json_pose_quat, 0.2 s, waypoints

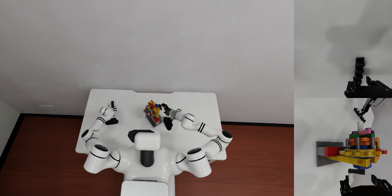R 432 -105 197, 58 38 -72, 59 41 70, 61. L 493 329 39, 49 11 -87, -17 98 3, 31. Camera -157 -18 1373, 50 3 -87, 4 -100 -2
{"right": {"position": [0.432, -0.105, 0.197], "rotation": [0.180, 0.434, 0.819, 0.330], "gripper": 0.061}, "left": {"position": [0.493, 0.329, 0.039], "rotation": [0.257, -0.080, 0.962, 0.038], "gripper": 0.031}}

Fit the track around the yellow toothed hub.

{"right": {"gripper": 0.062}, "left": {"position": [0.497, 0.329, 0.030], "rotation": [0.257, -0.078, 0.963, 0.036]}}
